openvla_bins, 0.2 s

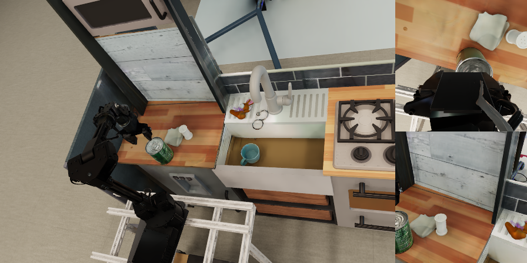R -177 19 1036, 39 50 77, 92 -25 -31, 47. Camera 860, -38 -51 -77

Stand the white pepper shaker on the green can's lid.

141 116 125 129 131 130 255
